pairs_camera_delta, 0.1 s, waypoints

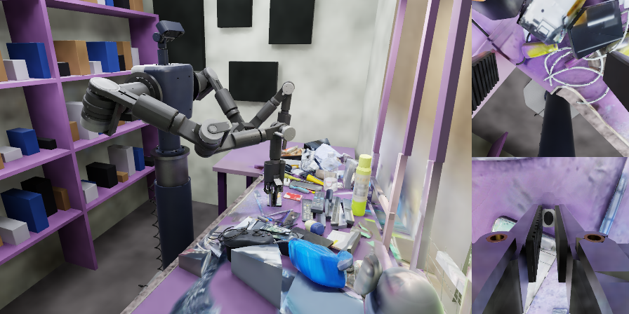R 163 201 1294, 0 94 34, -95 10 -28, 10. L 247 -57 1650, -8 93 37, 37 37 -85, 74. Camera 664, 0 -94 -34

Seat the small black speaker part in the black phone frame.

R: position x=-2 y=-2 z=+6 rotation rx=+0.0 ry=-10.3 rz=-3.8 grip=+2 | L: position x=+1 y=-1 z=+0 rotation rx=+0.0 ry=+0.0 rz=-0.1
